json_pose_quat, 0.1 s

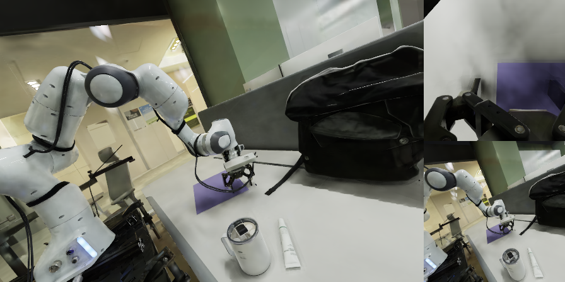R 586 -74 2, -6 3 -100, -92 39 7, 88. Camera 191 -698 419, 47 86 -19, 77 -51 -38
{"arm": {"position": [0.586, -0.074, 0.002], "rotation": [0.016, 0.550, -0.834, -0.029], "gripper": 0.088}}

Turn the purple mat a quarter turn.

{"arm": {"position": [0.557, -0.064, -0.004], "rotation": [0.020, 0.536, -0.844, -0.028]}}
